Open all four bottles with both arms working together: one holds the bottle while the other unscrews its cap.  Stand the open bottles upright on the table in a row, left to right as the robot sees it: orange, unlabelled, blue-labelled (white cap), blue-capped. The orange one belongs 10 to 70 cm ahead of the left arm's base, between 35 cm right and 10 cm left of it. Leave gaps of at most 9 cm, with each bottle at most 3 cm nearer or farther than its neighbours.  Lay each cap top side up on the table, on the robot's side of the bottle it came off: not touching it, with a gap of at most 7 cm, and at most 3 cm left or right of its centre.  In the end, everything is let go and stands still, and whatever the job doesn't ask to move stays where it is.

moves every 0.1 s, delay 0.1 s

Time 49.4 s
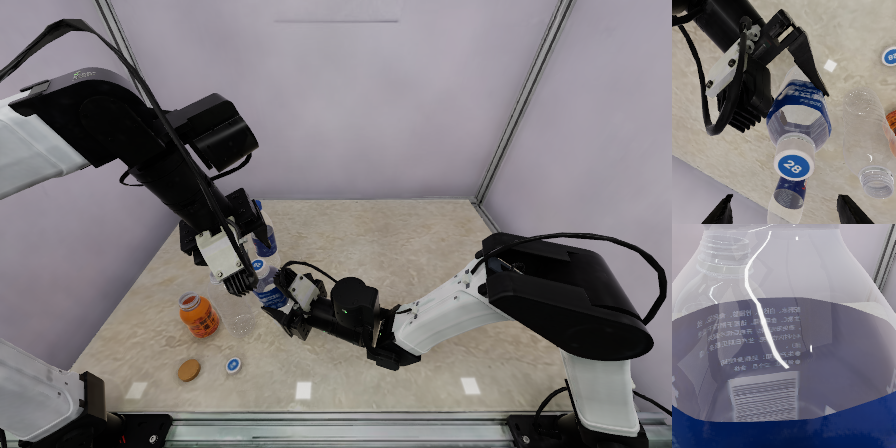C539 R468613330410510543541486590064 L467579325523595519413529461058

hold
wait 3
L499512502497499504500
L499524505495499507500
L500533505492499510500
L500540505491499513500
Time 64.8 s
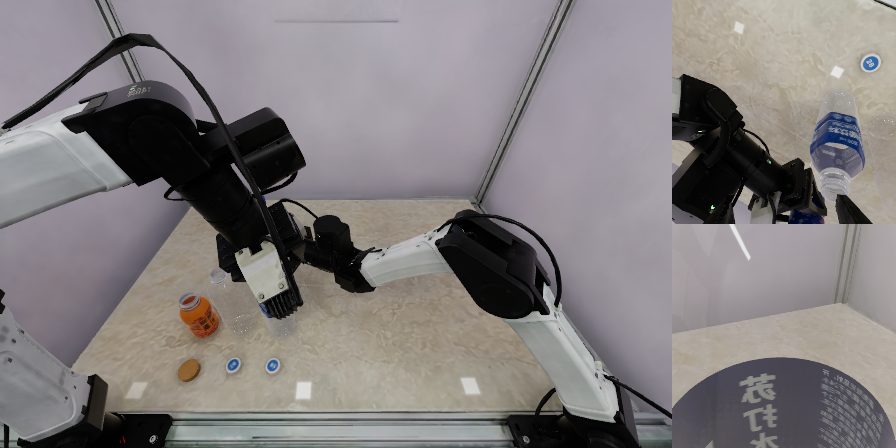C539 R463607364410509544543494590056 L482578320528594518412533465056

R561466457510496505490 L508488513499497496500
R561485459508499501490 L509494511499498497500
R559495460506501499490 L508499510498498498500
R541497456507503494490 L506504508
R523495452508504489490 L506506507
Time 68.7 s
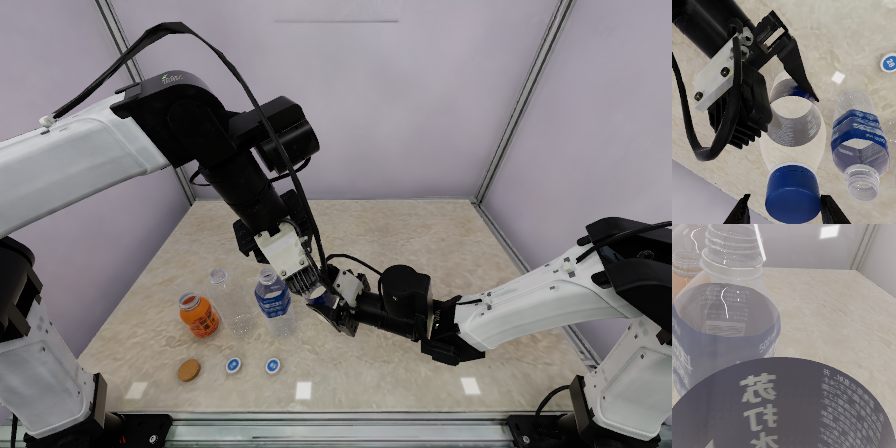C539 R490611330413522544540479589056 L486580325527595515414531460039

R499497500 L500503500500501501484
R499497500 L500499499501501500484
R500497500 L500498499501501500489
R500497500 L501497500501500499493
R500498500 L501497500501500499493
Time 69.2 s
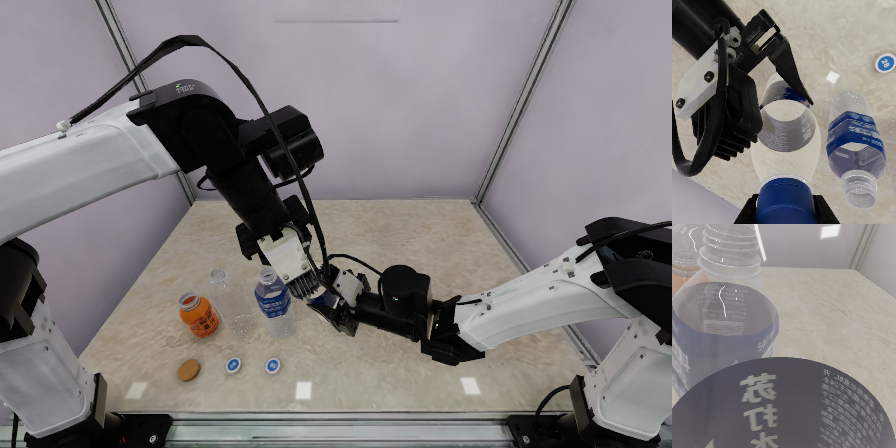C539 R490611330413522544540479589056 L486582325525596514413528460029

R499498499 L501497500501500499493
R500498499 L501497500497486497487
R500498500 L501497500493472495490
R500498501 L501497500487454492490
R500498500 L501497500483440489490
R500498500 L501496500480428487490
R500498499 L501495500478420485490
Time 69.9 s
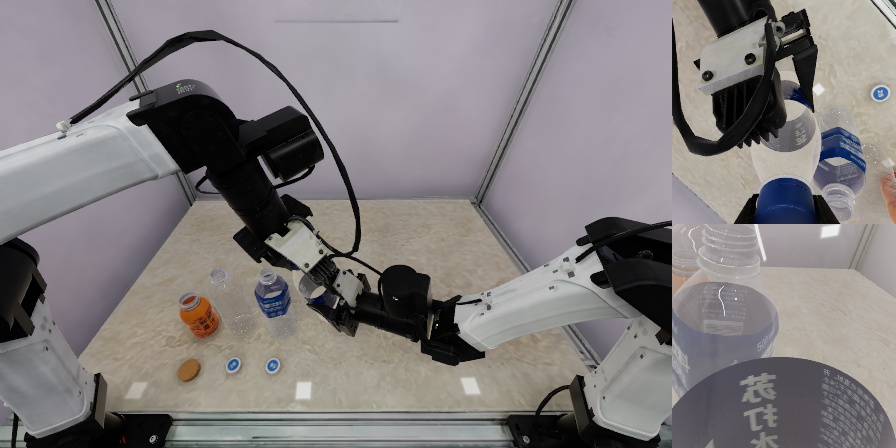C539 R490611330413522545540479589056 L485582325524596514436527428029

R500498500 L501494500477419485490
L501492500478420484490
R499498499 L501490500480427485490
R499498499 L501488500482434485490
R499498499 L499480500489453486490
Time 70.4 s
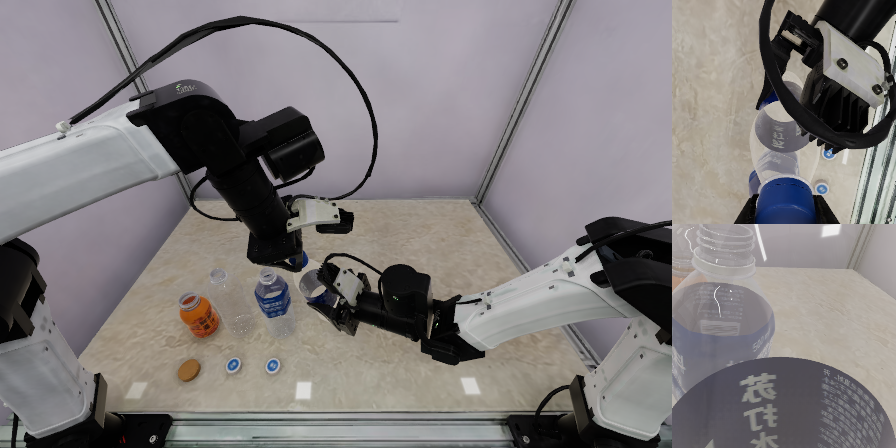C539 R490611330413522545541479589056 L485582325524596514526507404029

L497471499496470486490
R498505499497499509490 L496464499500483488490
R497512500494499516490 L496457499502490490490
R497521501490499524490 L495460499502494492490
R500533499487498526490 L493469498501496496490
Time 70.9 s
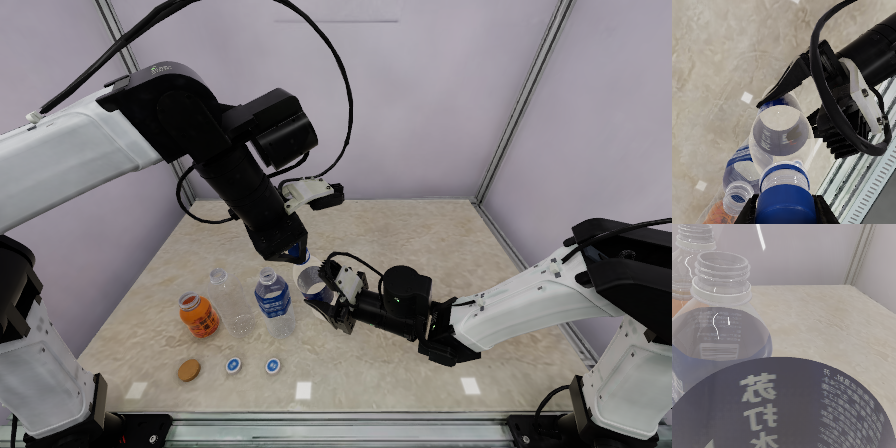C539 R488611330411513544542485590056 L486572325534592518549499413029

R504525499489499519490 L491489497498497501490
R506507500494500514490 L491498497497498503490
R507495502497501509490 L492502498497498503490
R507504502497501503490 L493502499498498503490
R507515503496501499490 L494500499499498502490
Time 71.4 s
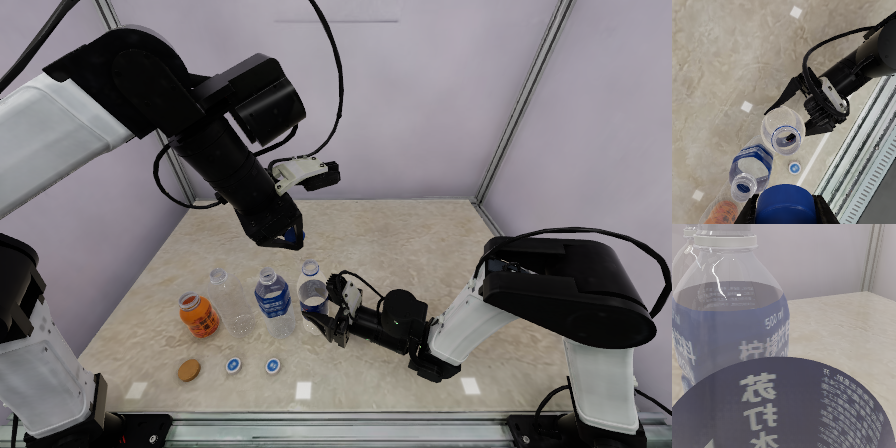C539 R487617329409502541541498591056 L485569324534592518549499413029

R508521503495502497490 L494500500499498502490
R508521503495502497490 L495500500
R508520503495502497490 L497499500
R508517503496502498514
R508517503496502498506
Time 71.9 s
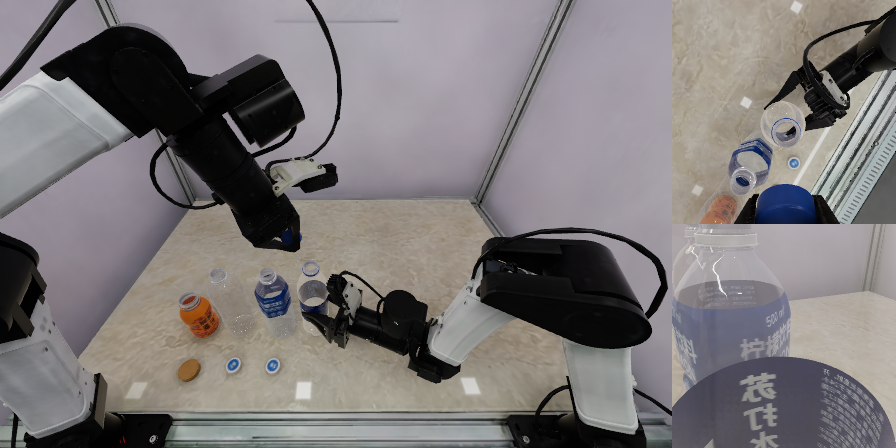C539 R487618329409503541541498591056 L484569323532593517550499413029

R508517503496502498500
R508517503496502497500
R507516503496502497500
R505511503497502498500
R503505502
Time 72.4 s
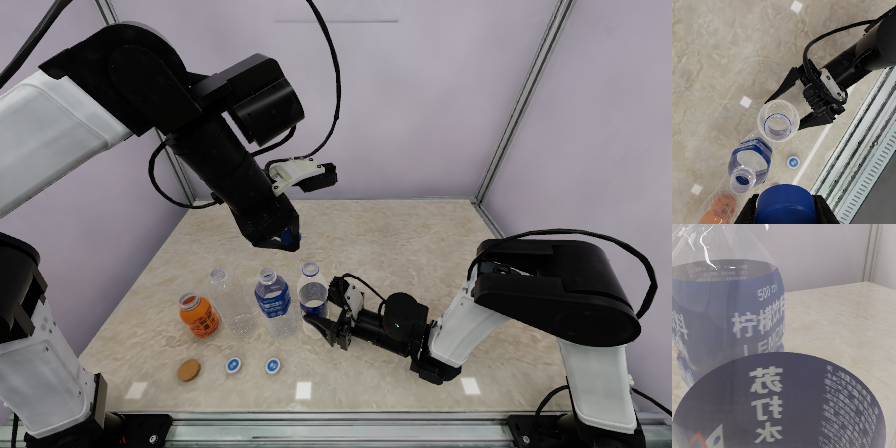C539 R488622329409506542542500591062 L484569323532593517550499414029

R501502501500500499532
R501500501500500500532
R500499501501500500521
hold
hold
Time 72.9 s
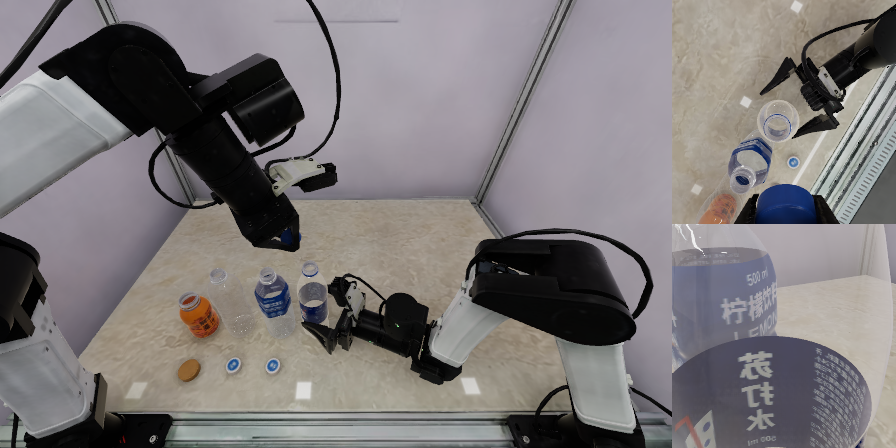C539 R489622330410506542542501591093 L484569323532593517550499413029

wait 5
R505497498 L506502501502505499490
R510495496500500499500 L512504500504511499490
R519494486500499498500 L516519494507523502490
R524489477500498497500 L517534487509533506490
R533481480503495497500 L517548478511543510490
R538477487505492497500 L518544474513548509490
R540482505504490495500 L517539474514552508490
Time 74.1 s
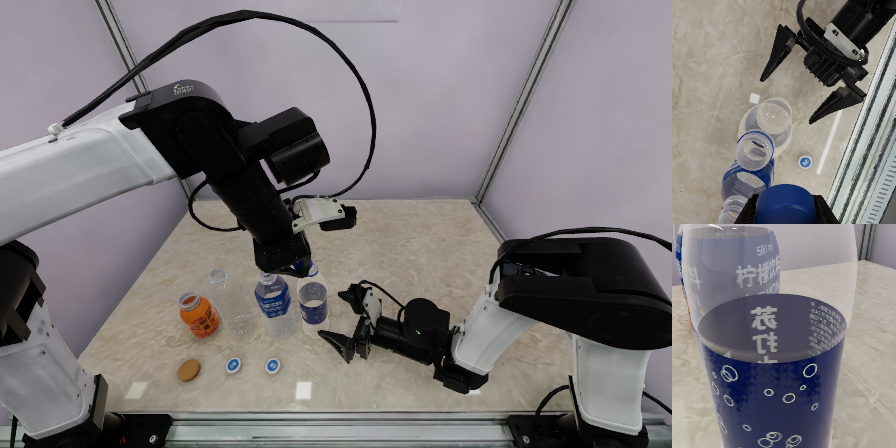C539 R498622325409511541541500591093 L488584320526596512523506403029

R541489522503489493500 L516538475514553508490
R527494542499492493500 L513541477513554509490
R514499550494492493500 L510546478511555510490
R499502549491494494500 L508550481509555511490
R491500548491496496500 L507555483508556512490
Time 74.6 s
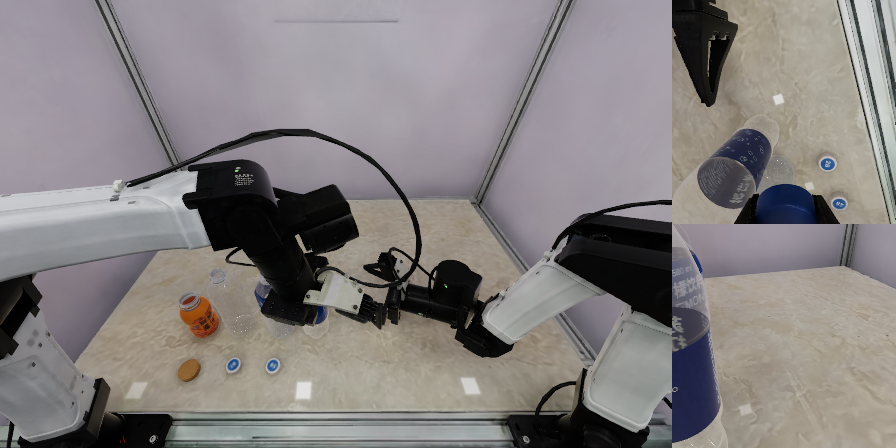C539 R512615341409513540539496592093 L492601310519598508462515409029

R492503533492498497500 L506559487506556513490
R494507522493499496500 L505560490504556513490
R497507510494499497500 L504560496501555511490
R497504505496499498500 L502561500500553510490
R498503502496499499500 L500559503498545508490
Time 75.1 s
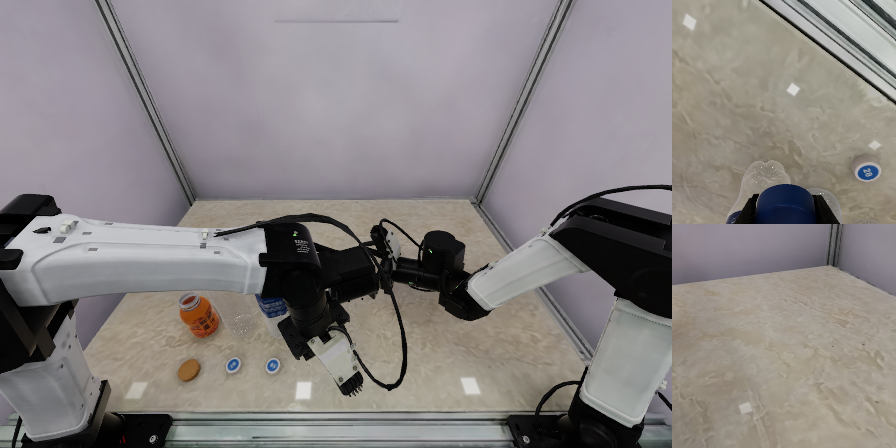C539 R510613354409515539540499592093 L495625307506600504411507455029

R498504501496499499500 L499555505498537507490
R498503501497499499500 L493542503497524505490
R498503502497499499500 L487531501497514505490
R498502502497499499500 L486522497497507504490
R499501501 L489518496497504503490
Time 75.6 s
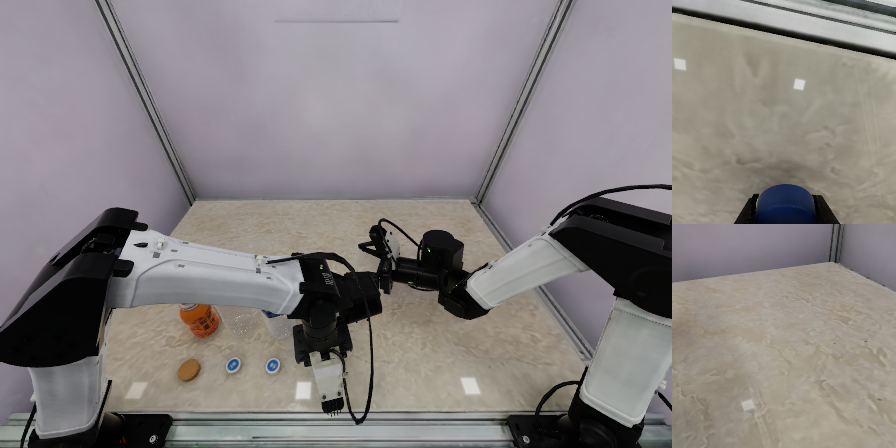C539 R510614354409516538539500592093 L495640308501600503402501482029

L491518496497503502490
L491519496497502503490
L490517496497502503490
R500498500 L491514496497501503490
R500498501 L490511496497501503508
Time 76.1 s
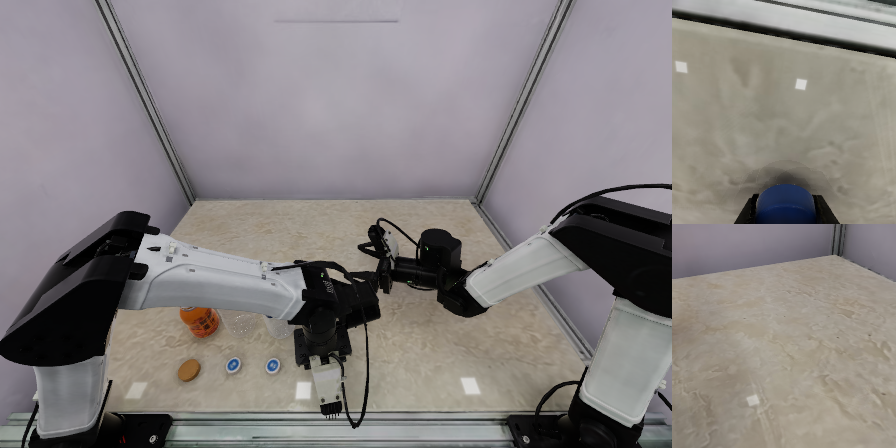C539 R510615354409518538539502592093 L495643308501600503401502483029

R500498500 L490509496497501503500
R500497501 L489508495497501503500
R500498500 L488508495497501504500
R500498500 L487507495497501504500
R500498500 L488507495497501504514
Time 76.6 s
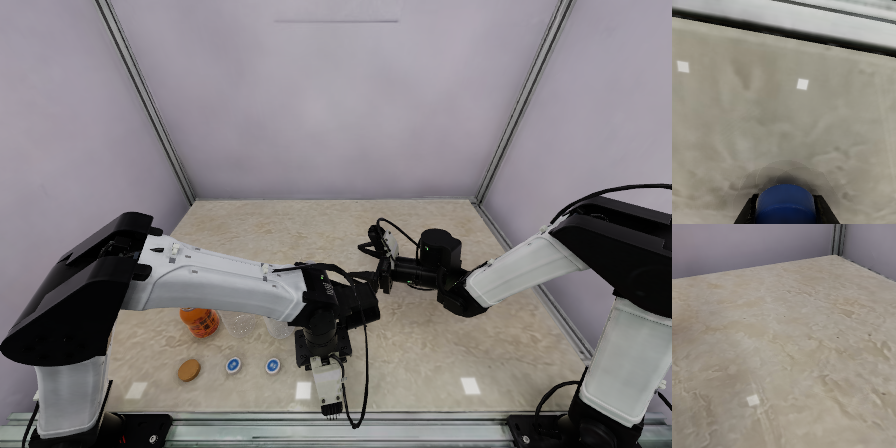C539 R510615354409518538539502592093 L495644308502600503401502483029

R500498500 L489506496497501504506
R500498500 L493503497497501502500
R500498500 L495501497498501502495
R500498500 L496501497
R500498500 L496501497
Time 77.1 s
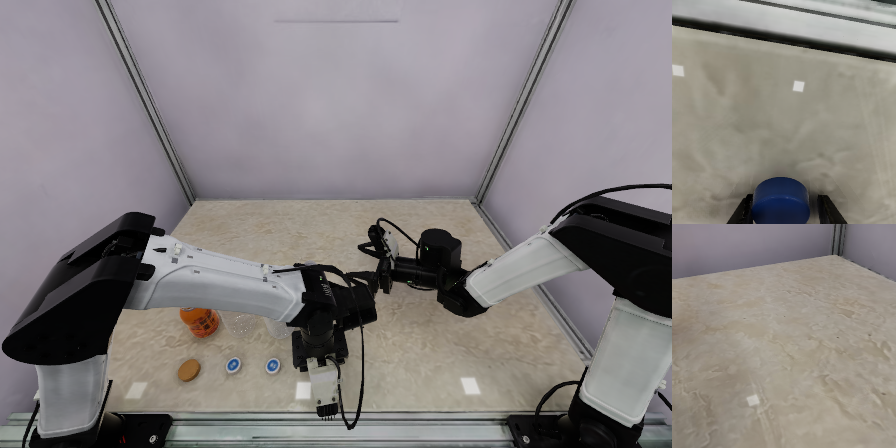C539 R510615354409518538539502592093 L494646308500600502401500484035

R500498501 L497501497
R500498500 L497501497499500501512
R500498500 L497501497499500501512
R500498500 L497501498499500501508
R500498500 L497501499
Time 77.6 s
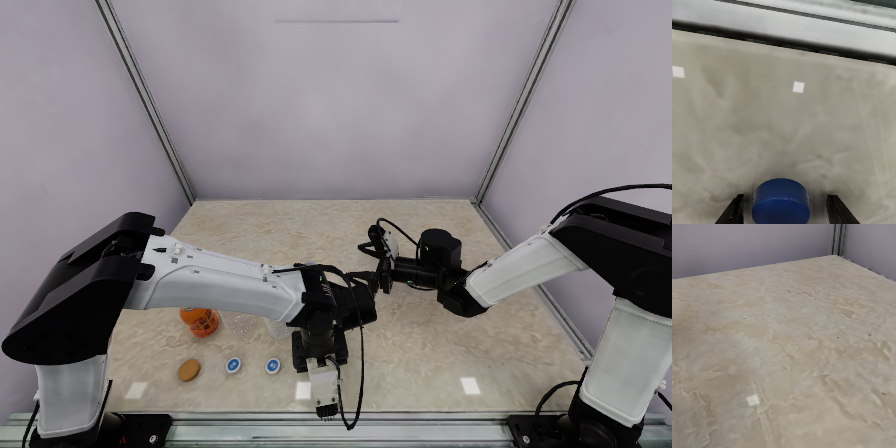C539 R510615354409518538539502592093 L494646308500600501401500485046

R500498500 L497501499
L497501499
L496492498
L496483497
L495472496
L498462497
L503463499
L511465503502500494500
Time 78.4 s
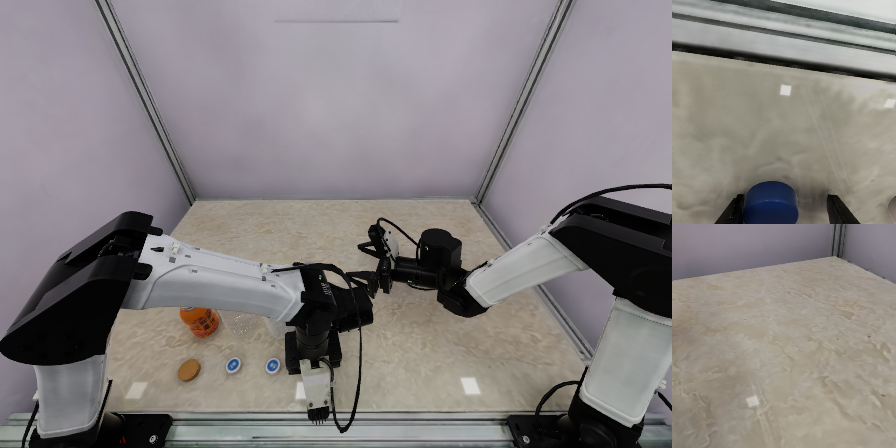C539 R510615354409518538539502592093 L489644306492600498401492485046

L515471504503499492500
L515476504503499492500
L515478505503499492500
L516478505504500491500
L516480505503500492500
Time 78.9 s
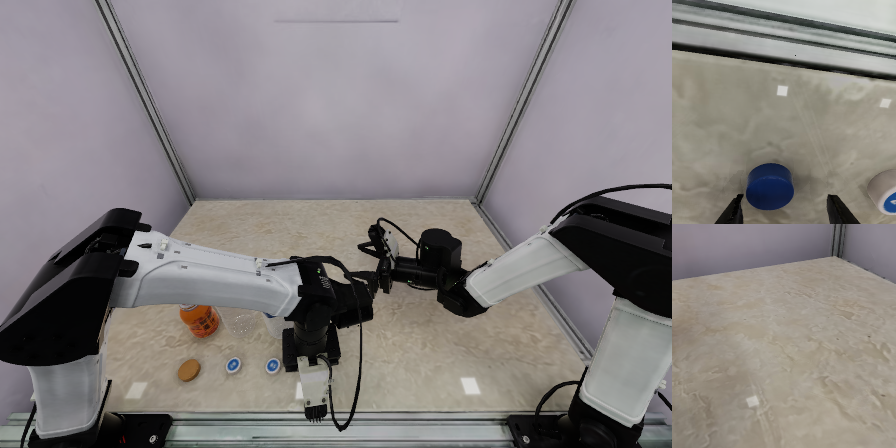C539 R510615354409518538539502592093 L488640306492600498402492485046

L512486504503500494500
L507494502502500497500
L501502500
L500504500
L500504500
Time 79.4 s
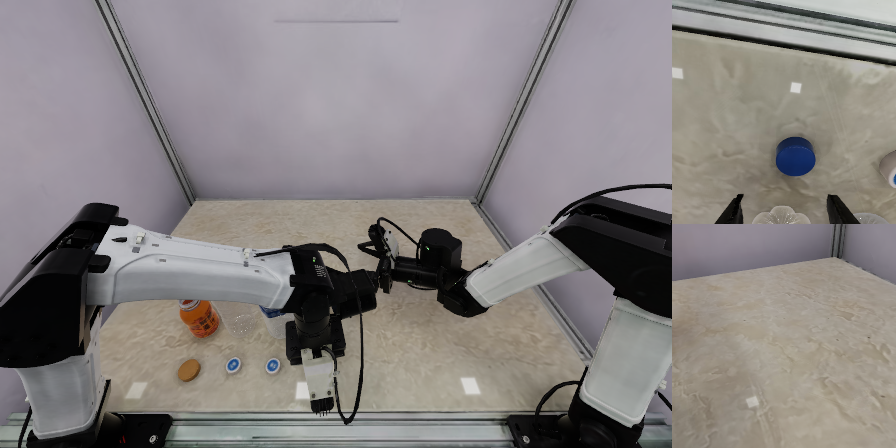C539 R510614354409517538539501592093 L492635307499600500401499485046

L499504500
L499504500
L499503500
L499503500
L499503501
L499503501
L498503500
L498503500
L498503500
L499502500
L499502500
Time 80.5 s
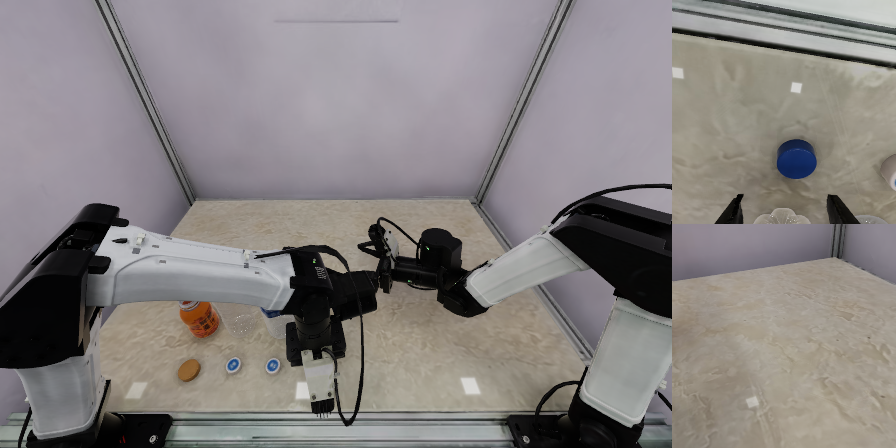C539 R510614354409517538539501592093 L492635307499600500401499485046

L499502500
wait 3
L496496499499498502500
L493490498499497503500
L490473494500492503500
L488455491501488503500
L473443486502479500500
L457436483503471496500
L436442486502463495500
